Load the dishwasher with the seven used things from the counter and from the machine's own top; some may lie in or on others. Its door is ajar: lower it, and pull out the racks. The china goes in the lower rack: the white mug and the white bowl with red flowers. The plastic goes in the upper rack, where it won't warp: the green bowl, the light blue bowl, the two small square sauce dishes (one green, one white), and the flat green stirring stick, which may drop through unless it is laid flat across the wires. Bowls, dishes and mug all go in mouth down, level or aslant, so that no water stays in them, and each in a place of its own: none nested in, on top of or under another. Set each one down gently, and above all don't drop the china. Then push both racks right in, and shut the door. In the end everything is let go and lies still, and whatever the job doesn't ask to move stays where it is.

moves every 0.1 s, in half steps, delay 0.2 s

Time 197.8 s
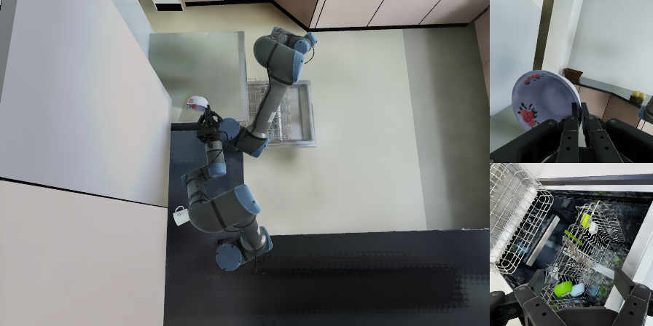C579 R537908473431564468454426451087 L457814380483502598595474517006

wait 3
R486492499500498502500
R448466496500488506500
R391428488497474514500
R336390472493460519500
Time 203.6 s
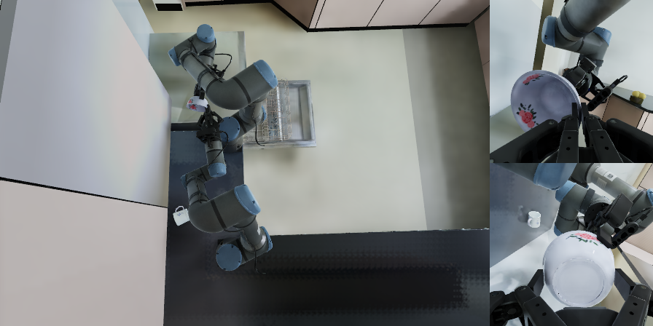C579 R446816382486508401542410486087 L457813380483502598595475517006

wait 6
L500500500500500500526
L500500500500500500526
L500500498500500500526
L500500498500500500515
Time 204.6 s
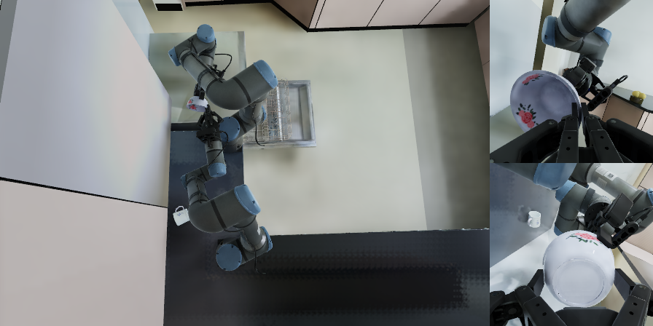C579 R446816382486508401542410486087 L457814380483502598595474517011

L503500488
L505498482
L505498480
L503498482
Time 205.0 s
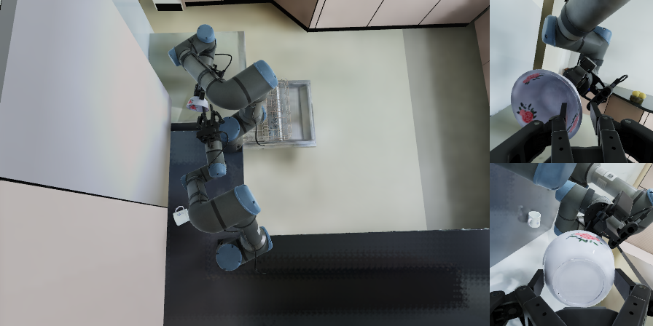C579 R446816382486508401542410486087 L457814379483502598595474517032

L503496482
L503496482
L503496484
L503496486
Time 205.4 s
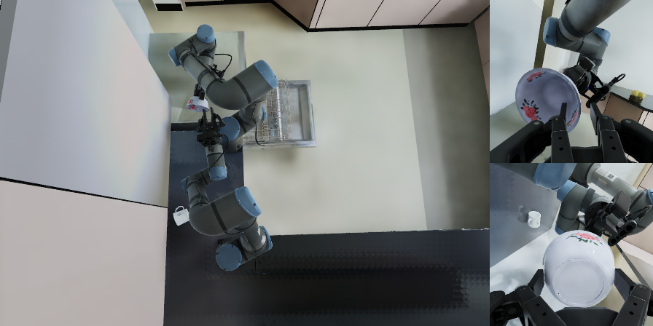C579 R446816382486508401542410486087 L457814376483502598595474517032

L503496486
L503496488
L501498492
L503490486500500500540
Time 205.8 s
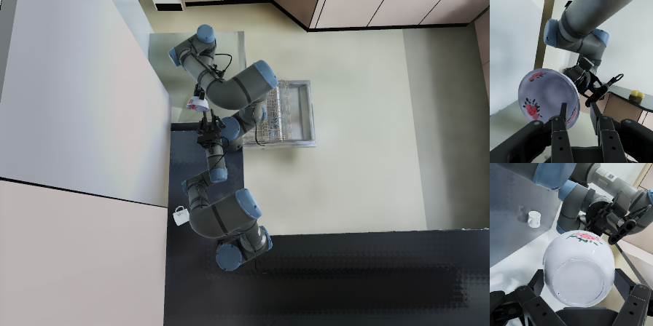C579 R446816382486508401542410486087 L458813374483502598595474517032

L503484480500500500540
L506480474500500500540
L503488486500500500533
L502494494500500500520
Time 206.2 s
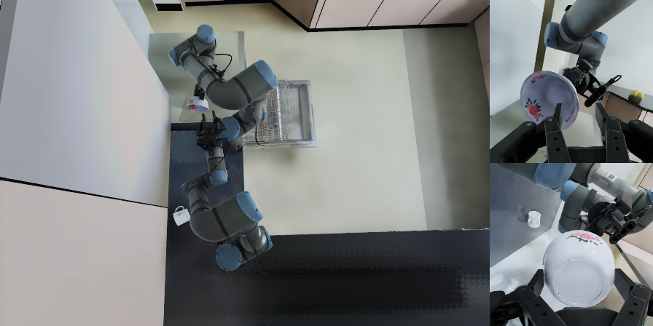C579 R446816382486508401542410486087 L458812371482502598595474517051

L500500500500500500507
hold
hold
hold
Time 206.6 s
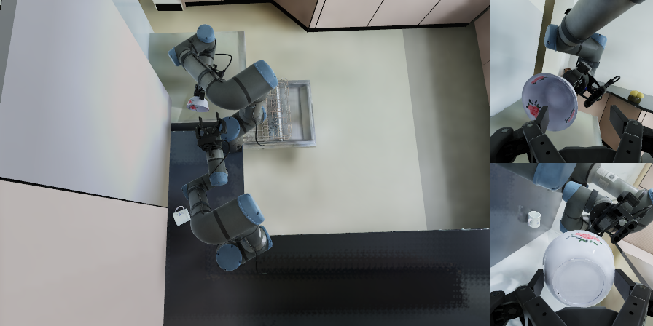C579 R446816382486508401542410486087 L459811370482502598595474517078

hold
R500504506502500500490
R498516526508504503490
R496534554514508505490
R498554586521514508490
R501570614527518508490
R511586643536524507490
R526598666540528505490
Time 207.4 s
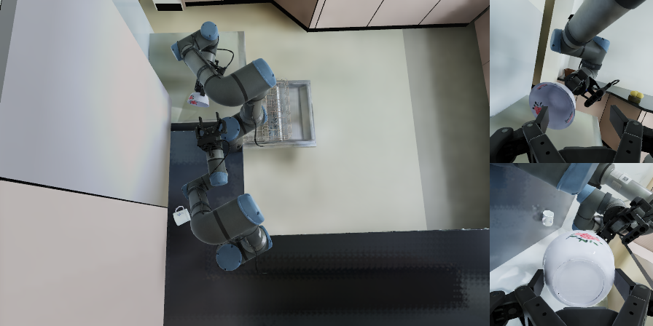C579 R445821390482515403544413478087 L459810370482502598595474517078

R546610686544530503490
R569616702548532500490
R595618710550534496490
R623616712551538492490
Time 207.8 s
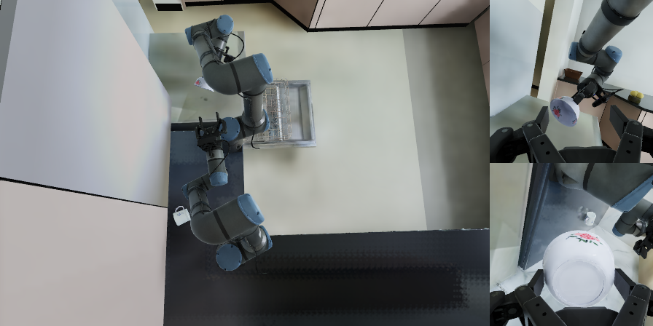C579 R451841423463540416540425447087 L459810370482502598595474517078

R647614704549538488490
R666606691545538485490
R676596670541538483490
R680584646537536483490
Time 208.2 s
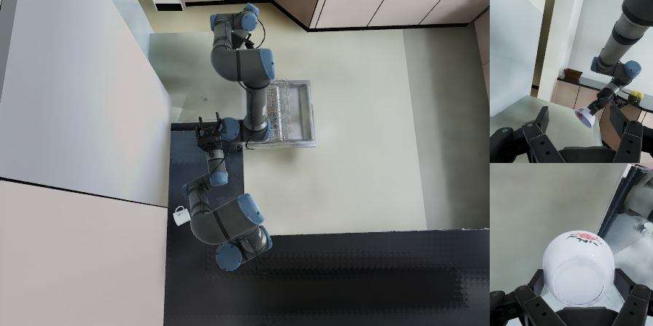C579 R474862461450565443520445419087 L459810370482502598595474517078

R670572617533532482490
R650558589527526484490
R618542563519520487490
R575524538511512491490
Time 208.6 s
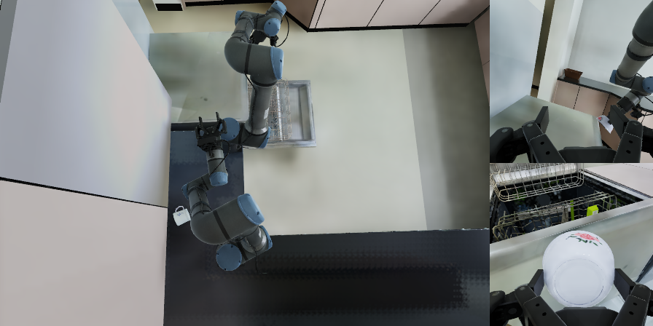C579 R505877486449581472496465406087 L459810370482502598595474517078

R533510516504506496490
R508504505
hold
hold
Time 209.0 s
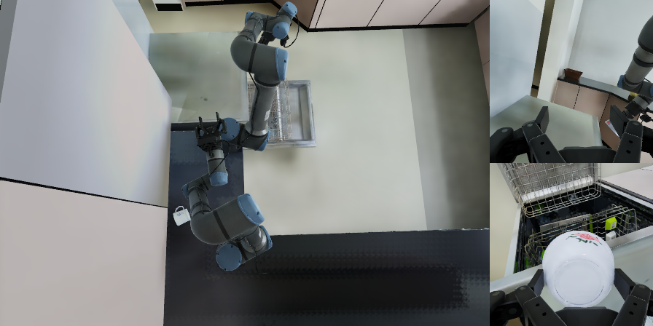C579 R518881492451585481488472405087 L459810370482502598595474517078

hold
R504510502
R508530507
R515560511504500500490
R523592516506500500490
R531622514508500501490
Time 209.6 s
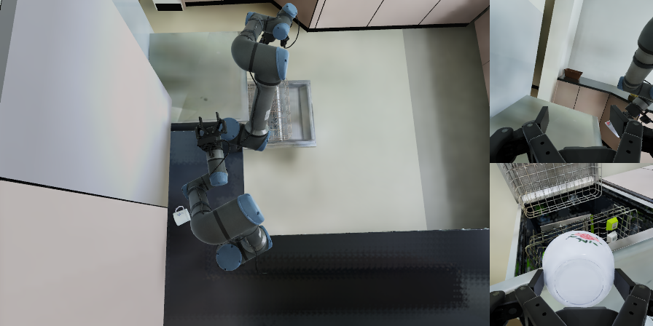C579 R518885493451585481488472405087 L459810370482502598595474517078

R535650511506500500490
R538672503508500499490
R539692491508500499490
R536706477510500499490
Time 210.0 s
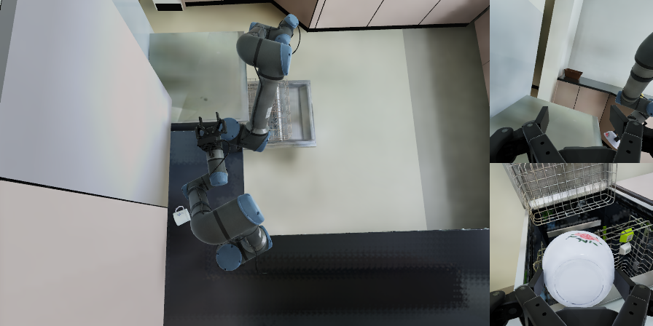C579 R523903495451586485488476404087 L459810370482502598595474517078

R533714460510500499490
R528718442512500499490
R522718425510500499490
R515714409510500497490
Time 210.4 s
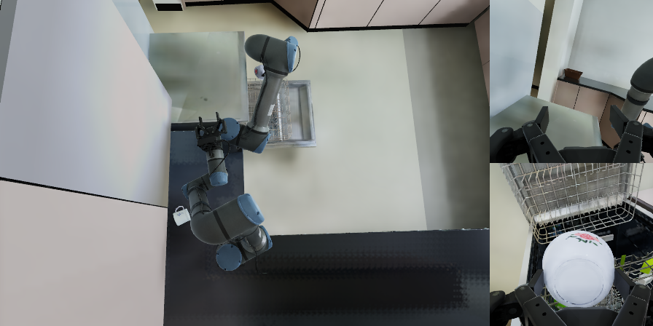C579 R530945491452587491487483402087 L459810370482502598595474517078

R504702396510500497490
R497688381512500497490
R487672375510500499490
R479654372510502497490
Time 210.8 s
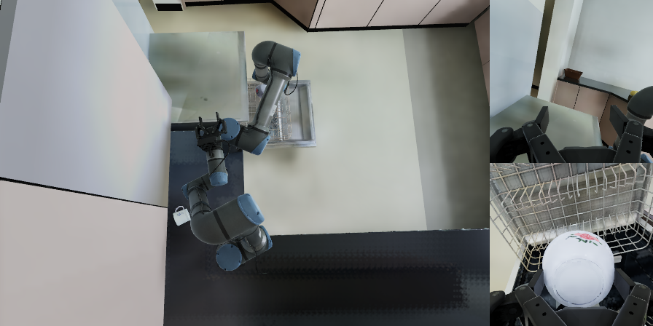C579 R533983474453588497487490401087 L459810370482502598595474517078

R475636374508500497490
R471614377508500497490
R470594387506500498490
R469574399506500498490
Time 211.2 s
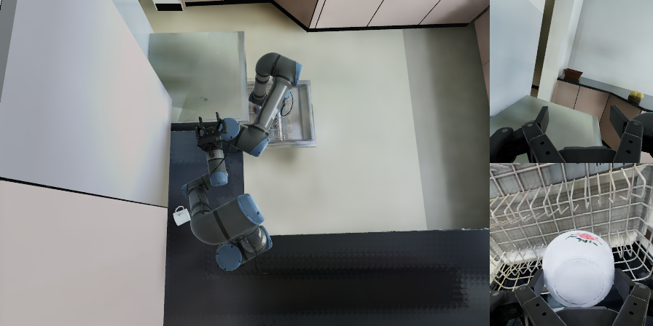C579 R529999451455589503487497401087 L459810370482502598595474517078

R474558418506500498490
R479540438
R487524463
R493508483
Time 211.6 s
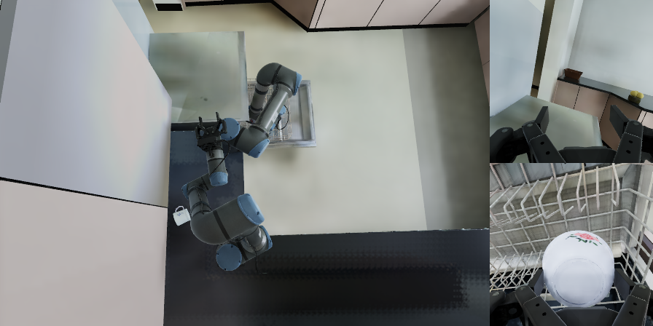C579 R524999435456589506487500401087 L459810370482502598595474517078

R498502496
hold
hold
hold
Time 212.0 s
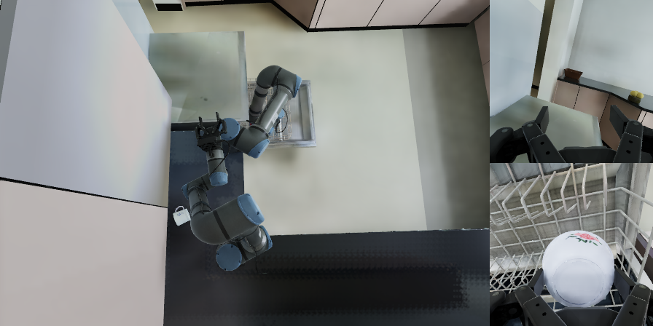C579 R523999430456589507486501401087 L459810370482502598595474517078

L494500500498498500500
L476504494496496498500
L449510488490490497500
L421516478484486495500
L400524468479482492500
L379530455477480488500
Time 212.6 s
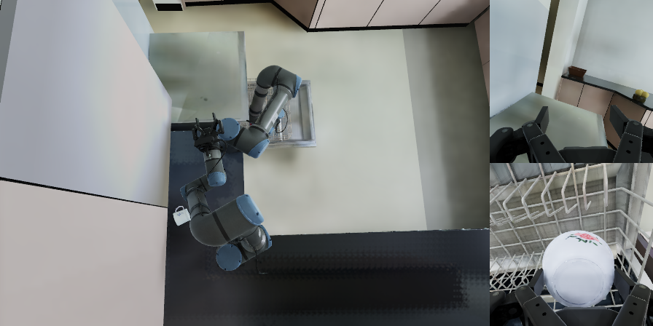C579 R523999431456590507486501401087 L453812368479506598594474522078

L366538442473476486500
L357542423471474484500
L357550405469470482500
L360554385470470478500
